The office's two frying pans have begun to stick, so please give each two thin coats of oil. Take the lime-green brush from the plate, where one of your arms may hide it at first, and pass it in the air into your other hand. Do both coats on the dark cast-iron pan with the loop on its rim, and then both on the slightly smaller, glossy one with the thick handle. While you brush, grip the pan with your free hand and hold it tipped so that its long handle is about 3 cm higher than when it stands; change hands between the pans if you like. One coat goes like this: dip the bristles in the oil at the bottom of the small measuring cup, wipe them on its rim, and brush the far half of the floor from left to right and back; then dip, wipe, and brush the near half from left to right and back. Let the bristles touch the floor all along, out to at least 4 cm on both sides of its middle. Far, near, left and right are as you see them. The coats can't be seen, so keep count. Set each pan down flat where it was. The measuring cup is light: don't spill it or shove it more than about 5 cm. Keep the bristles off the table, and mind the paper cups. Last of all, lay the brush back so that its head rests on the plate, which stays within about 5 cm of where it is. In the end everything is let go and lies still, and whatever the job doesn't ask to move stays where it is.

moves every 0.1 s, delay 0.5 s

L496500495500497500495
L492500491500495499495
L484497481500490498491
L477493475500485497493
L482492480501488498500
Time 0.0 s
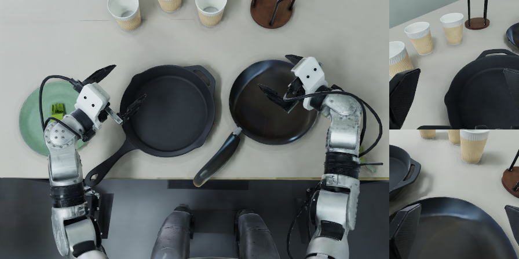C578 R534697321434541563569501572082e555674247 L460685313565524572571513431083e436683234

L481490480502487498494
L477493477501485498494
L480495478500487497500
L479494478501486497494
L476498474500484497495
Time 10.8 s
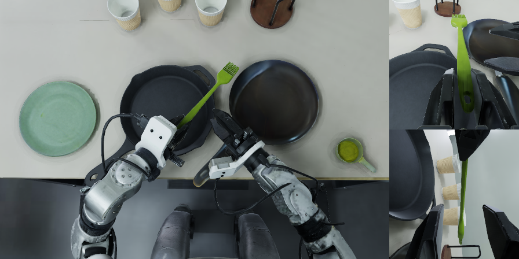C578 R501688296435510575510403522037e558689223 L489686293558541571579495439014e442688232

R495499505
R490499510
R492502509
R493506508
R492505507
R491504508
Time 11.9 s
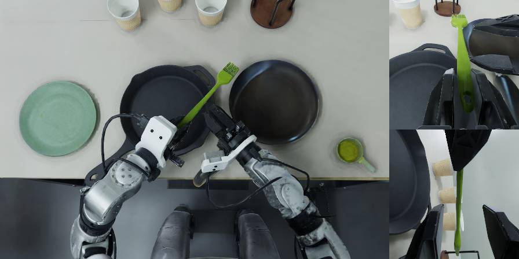C578 R497687299435508576512403520037e554689227 L489686293557541571579495439014e442688232

R495503505
R497502503
R499502502
R499501501500500499464
R499501501500500499464
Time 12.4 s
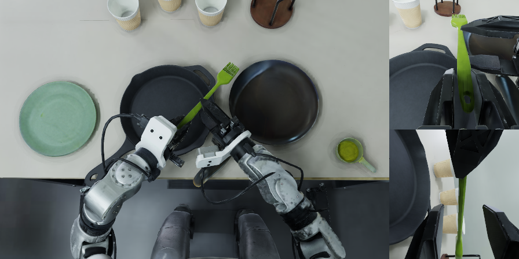C578 R494688301435509576511403521037e552689229 L489686293557541571579495439014e442688232

R499500501500500500478
hold
hold
hold
hold
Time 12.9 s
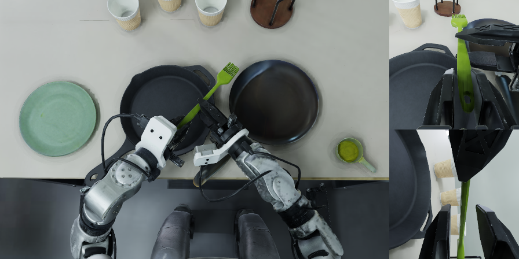C578 R494688302435509576511403521006e552689230 L489686293557541571579495439014e442688232

hold
hold
hold
L500499500500500500522
L500500500500500500522
L500500500500500500516
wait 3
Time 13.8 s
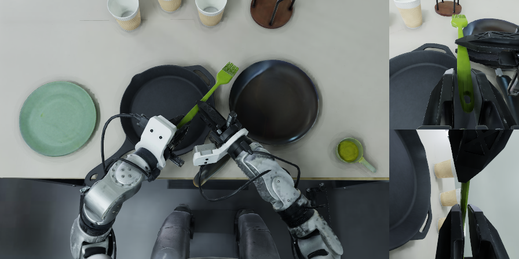C578 R494689302435509576511403521006e551689231 L489686293557541571579496439018e442688232

hold
L494500493
L488500486
L480500478500500500508
L475499474500501500508
L472499471500501500500
L483495482
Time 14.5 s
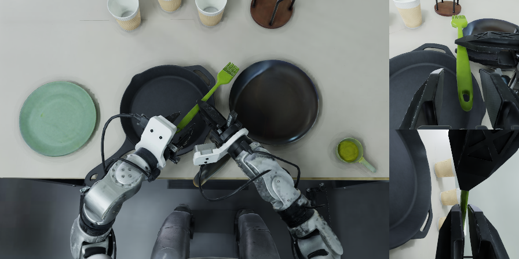C578 R494689302436510576511403521006e551689231 L489686292557541571579496439034e440688230

R503498498499500501496 L480498488501502501500
R507497496498501502496 L473504489499504503500e480481473
R510497495497501503496 L462510487497503505500e478476466
R508499497497501503496 L472503495500502503500
R515497495496502505496 L472503497501502503507
